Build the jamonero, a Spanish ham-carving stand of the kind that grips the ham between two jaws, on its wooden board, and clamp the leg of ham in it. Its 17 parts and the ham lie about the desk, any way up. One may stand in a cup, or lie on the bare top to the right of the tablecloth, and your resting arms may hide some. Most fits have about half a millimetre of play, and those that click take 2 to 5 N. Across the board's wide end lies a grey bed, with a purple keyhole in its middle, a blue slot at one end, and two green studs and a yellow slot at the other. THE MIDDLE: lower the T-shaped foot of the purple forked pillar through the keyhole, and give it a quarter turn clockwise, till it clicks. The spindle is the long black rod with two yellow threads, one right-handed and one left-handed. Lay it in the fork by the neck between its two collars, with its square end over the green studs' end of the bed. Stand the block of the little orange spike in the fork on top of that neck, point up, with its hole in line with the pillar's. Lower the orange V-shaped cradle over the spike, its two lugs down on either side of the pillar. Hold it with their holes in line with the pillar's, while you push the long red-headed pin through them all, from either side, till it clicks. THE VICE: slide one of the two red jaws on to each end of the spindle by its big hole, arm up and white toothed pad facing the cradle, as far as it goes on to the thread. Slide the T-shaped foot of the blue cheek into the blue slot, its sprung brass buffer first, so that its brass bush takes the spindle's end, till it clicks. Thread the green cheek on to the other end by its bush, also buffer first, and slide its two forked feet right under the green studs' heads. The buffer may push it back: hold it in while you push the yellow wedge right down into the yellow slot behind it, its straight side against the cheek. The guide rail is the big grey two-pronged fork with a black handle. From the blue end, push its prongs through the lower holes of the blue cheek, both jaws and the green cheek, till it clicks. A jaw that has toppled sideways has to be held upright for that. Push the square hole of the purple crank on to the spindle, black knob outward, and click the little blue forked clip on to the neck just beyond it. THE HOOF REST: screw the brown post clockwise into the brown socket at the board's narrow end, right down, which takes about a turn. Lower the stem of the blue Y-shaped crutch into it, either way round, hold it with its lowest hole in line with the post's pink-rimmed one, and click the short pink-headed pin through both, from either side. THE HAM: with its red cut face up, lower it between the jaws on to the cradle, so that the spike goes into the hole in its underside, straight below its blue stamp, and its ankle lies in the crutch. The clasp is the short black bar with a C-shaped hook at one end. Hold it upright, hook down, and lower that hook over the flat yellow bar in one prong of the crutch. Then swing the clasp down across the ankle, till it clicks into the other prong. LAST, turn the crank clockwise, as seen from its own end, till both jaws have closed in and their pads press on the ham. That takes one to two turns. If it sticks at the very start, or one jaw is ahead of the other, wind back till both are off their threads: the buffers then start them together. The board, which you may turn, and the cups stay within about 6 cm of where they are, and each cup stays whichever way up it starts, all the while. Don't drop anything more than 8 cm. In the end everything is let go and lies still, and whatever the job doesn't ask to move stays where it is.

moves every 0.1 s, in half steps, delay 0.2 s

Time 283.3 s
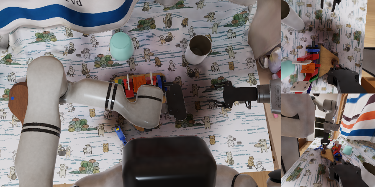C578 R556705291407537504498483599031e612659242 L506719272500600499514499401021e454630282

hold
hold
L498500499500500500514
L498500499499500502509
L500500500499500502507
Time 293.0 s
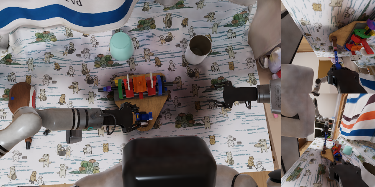C578 R556705291407537504498483599031e612659242 L504695272586550508491499600020e397645228

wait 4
L503504499
L504510499502498501490
L502510501
L502510501
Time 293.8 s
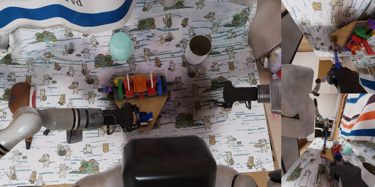C578 R556705291407537504498483599031e612659242 L505696272586550508491499600020e397646228

L499512502
L499508502
L500508500
L501512498
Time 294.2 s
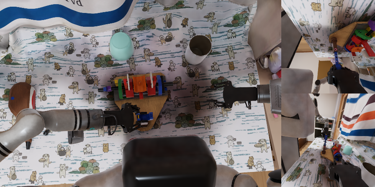C578 R556705291407537504498483599031e612659242 L505698272586550509491499600020e398647227

L501514498
L501512498
L500514500
L500514500
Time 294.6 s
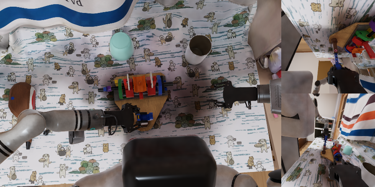C578 R556705291407537504498483599031e612659242 L505700272586550509490499600020e398648227

L501514498
L501514498
L498512499
L498512499
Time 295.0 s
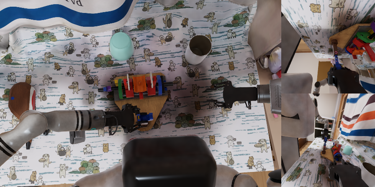C578 R556705291407537504498483599031e612659242 L505702272586550509490499600020e399650227

L501514498
L501514498
L500512500
L500514500
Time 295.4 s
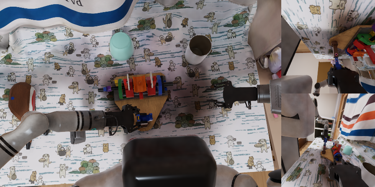C578 R556705291407537504498483599031e612659242 L505705272586550509490499600020e400651226

L500512500
L498510499499500502490
L498512499
L498510499
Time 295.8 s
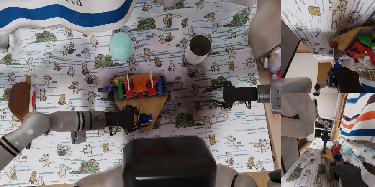C578 R556705291407537504498483599031e612659242 L505707272586550509490499600020e401652226

L500500500500500500490
L500500500
hold
hold
R535512491486516486494
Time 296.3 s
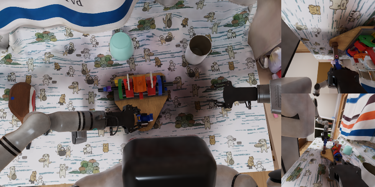C578 R556705291407537504498483599031e613659241 L505707272586550509490499600020e401653226

R571526485472530473494
R595534479469536468495
R592532480469538468500
R593532478470540470500
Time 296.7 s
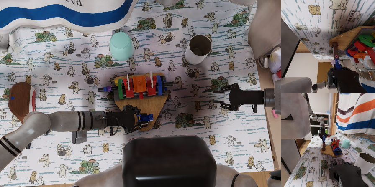C578 R564708289413548511510496599026e616657233 L505707272586550509490499600020e401653226

R593532478474542472500
R593532478474544472500
R593532478476544472500e499484438
R593530478480546474500e492488440
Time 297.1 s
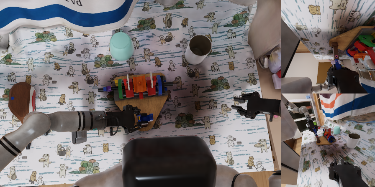C578 R580714286427566521536511593025e620651221 L505707272586550509490499600020e401653226

R589532477482550474500
R587532476485550478500
R591530477487550476500
R591528477489552477500
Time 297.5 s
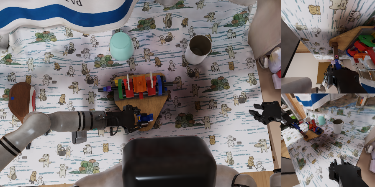C578 R600721281453583531571515569025e619648208 L505707272586550509490499600020e401653226

R588528479493552478500
R587530478496554482500
R587528478499554480500
R550516486500530487500
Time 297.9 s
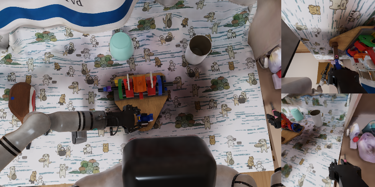C578 R619727277479590538593507535025e616646199 L505707272586550509490499600020e401653226

R514506497499506496500
hold
hold
hold
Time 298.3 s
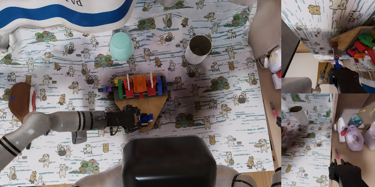C578 R627729275493591540598500518025e612647195 L505707272586550509490499600020e401653226

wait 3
R501508503
R502516505
R501518509
R499516510
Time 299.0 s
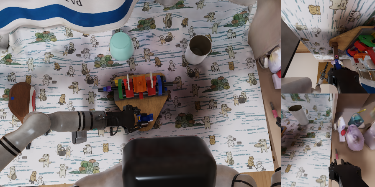C578 R628731275493592539598500518025e613648195 L505707272586550509490499600020e401653226

R499514508
R499512508
R499512508502498501500
R500508506
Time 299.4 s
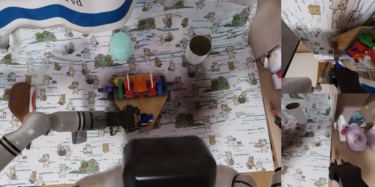C578 R628734276493592539598500518025e612649197 L505707272586550509490499600020e401653226

R498508506
R495508507
R495508507
R498508506
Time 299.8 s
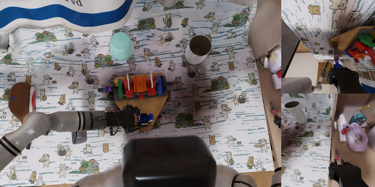C578 R628736277492592539598500519025e612650198 L505707272586550509490499600020e401653226

R498506506
R498506506
R498506506
R498508506
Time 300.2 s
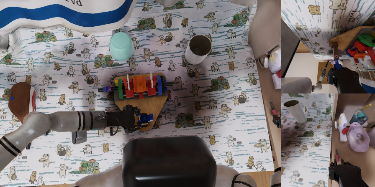C578 R628737278492592539598500519025e612651199 L505707272586550509490499600020e401653226

R498506506
R498506506
R499506504
R497506503
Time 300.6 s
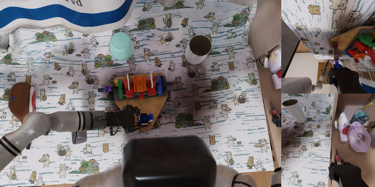C578 R628738278492592539598500519025e612652199 L505707272586550509490499600020e401653226

R498506506
R498506506
R498504506
R497502503502500501476
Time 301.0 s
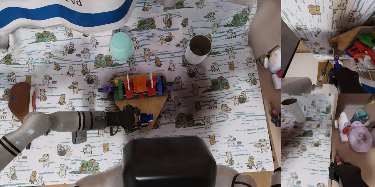C578 R628739279492592539598500519025e612653200 L505707272586550509490499600020e401653226

R497502503502500501476
R497502501500502500487
R499500502500502500490
R500500500500500500490
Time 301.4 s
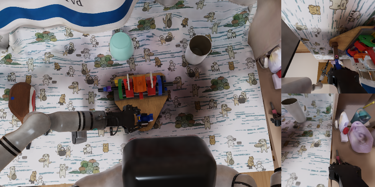C578 R628740279492592539598500519012e612653200 L505707272586550509490499600020e401653226

R498500499500498500490
R497500501
R497500501
R500500500
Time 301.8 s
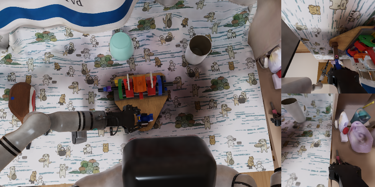C578 R628740279493592539598500519012e612653200 L505707272586550509490499600020e401653226

hold
hold
R484476498500494500490
R467452499498488499490
R424454498496470499490
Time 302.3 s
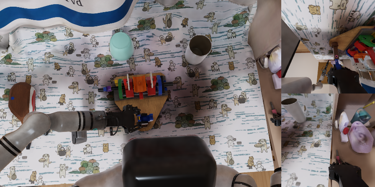C578 R628740279492592539598500519012e612653200 L505707272586550509490499600020e401653226

R392468493492454497490
R374478489492448499490
R379476495496448499490
R376476496497448501490
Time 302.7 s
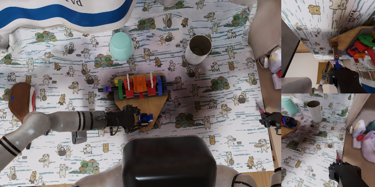C578 R610731278484593533591501542012e614649200 L505707272586550509490499600020e401653226

R376476496497448501490e524498547
R378474497499448502490e524500557
R378474497501446504490
R377474498502448505490
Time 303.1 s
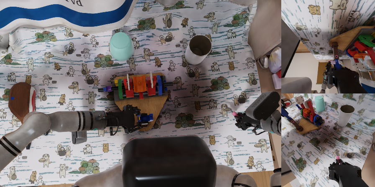C578 R587728276474594523573503569012e617649206 L505707272586550509490499600020e401653226

R373474499504448508490
R369474498507448511490
R369474498506448513490
R369474498508448513490
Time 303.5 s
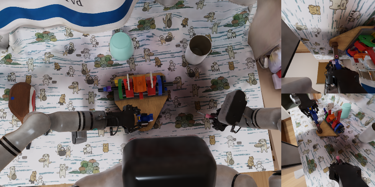C578 R563723275465593512542505590012e619652221 L505707272586550509490499600020e401653226

R369472498508450513490
R389476496506460513490e463512585
R408480497506466513490e467506567
R430496498505480508490
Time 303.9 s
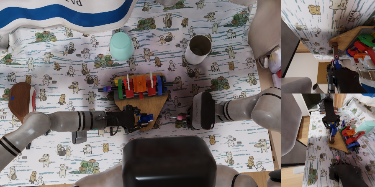C578 R535718274454589500504502600012e612659241 L505707272586550509490499600020e401653226

R440506495502490505490
R463506497
R481500500
R494498500
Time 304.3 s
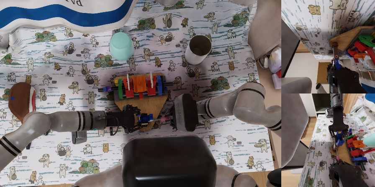C578 R523718273451587496491500600012e607661250 L505707272586550509490499600020e401653226

R496498501
R496498501
R496498501
R496498501
R496498501
R496498499
R496498499
R496498499
R496498499
R496498499
R496498499
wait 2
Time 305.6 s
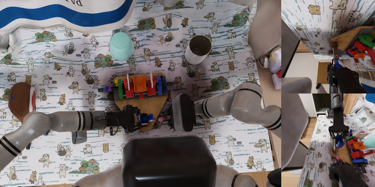C578 R522718273450587496491500600012e606661251 L505707272586550509490499600020e401653226

hold
L500490500
L500482500
L502484501
L501490503
L502494501
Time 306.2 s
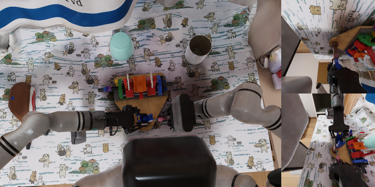C578 R521718273450587496491500600012e605661251 L505706272586551509491499600020e400652226

L502494501
L502494501
L501494503
L501496503
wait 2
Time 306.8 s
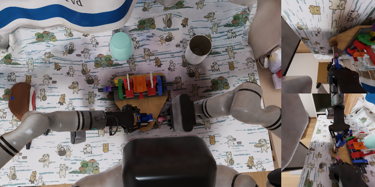C578 R521718273450587496491500600012e605661251 L505705272586551509491499600020e400651226

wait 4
R497500501 L502498501
R496500501 L502498501
R494500500 L500498500
R493500502499502502490 L500496500
R496500501
R494500500
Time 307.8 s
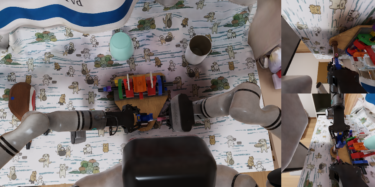C578 R520718273450586496491500600012e605662251 L505705272586550509490499600020e400651226

R491498501
R489498500
R487498500
R485496499
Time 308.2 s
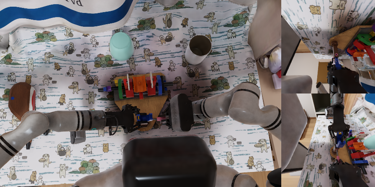C578 R520718273450587496492500600012e604662251 L505705272586550509490499600020e400651226

R500500500500500500490 L500500500
hold
hold
hold
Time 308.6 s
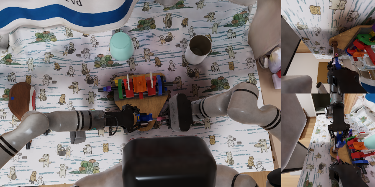C578 R520719273451587496492500600012e604662251 L505705272586550509491499600020e400651226

hold
R500496500
R504492501
R502490501
R502488501501498503490
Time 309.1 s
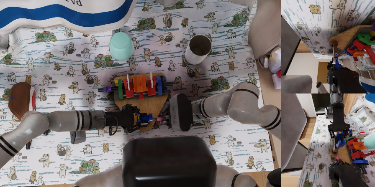C578 R520718273451587496492500600012e604662251 L505705272586550509491499600020e400651226

R502492501
R506500502
R504502501
R504502501
